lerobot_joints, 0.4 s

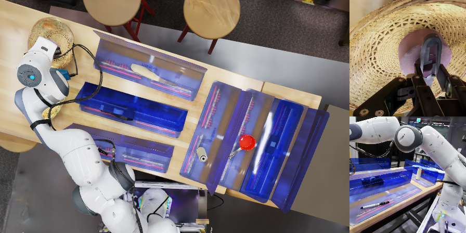R joints 23 56 10 -57 -2 140 16, 777 442 67, 36 30 -88, -22 95 23, 27. Camera 650 -110 1101, -16 0 -99, 0 -100 0
{"j1.pos": 22.8, "j2.pos": 55.6, "j3.pos": 10.2, "j4.pos": -56.7, "j5.pos": -2.5, "j6.pos": 139.8, "j7.pos": 16.4, "grip.pos": 31}

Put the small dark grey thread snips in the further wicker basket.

{"j1.pos": 21.9, "j2.pos": 49.6, "j3.pos": 10.6, "j4.pos": -63.1, "j5.pos": -2.1, "j6.pos": 140.2, "j7.pos": 16.2, "grip.pos": 48}
